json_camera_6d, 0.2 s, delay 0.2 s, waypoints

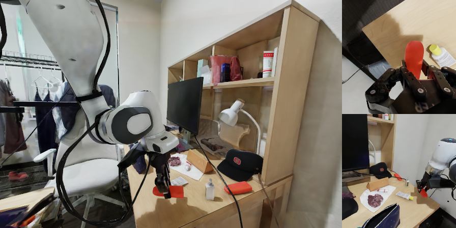R -11 266 432, 23 96 15, 5 -17 98, 39. Camera 394, 3 -99 -14
{"arm": {"position": [-0.011, 0.266, 0.432], "rotation": [-0.971, 0.221, 0.089, 0.053, -0.165, 0.985], "gripper": 0.039}}

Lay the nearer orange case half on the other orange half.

{"arm": {"position": [0.054, 0.213, 0.455], "rotation": [-0.972, 0.234, 0.000, -0.034, -0.144, 0.989], "gripper": 0.000}}
